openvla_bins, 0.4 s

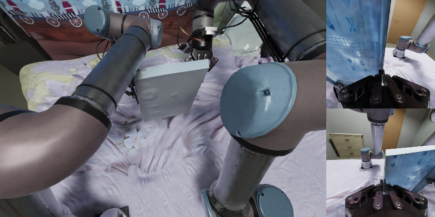R 147 -115 574, -1 98 18, -100 0 -5, 4. L -103 -32 599, 24 95 22, -93 29 -22, 4. Camera 785, 0 -41 -91

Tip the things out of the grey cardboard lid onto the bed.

124 112 138 108 133 126 0 125 116 135 108 131 125 0
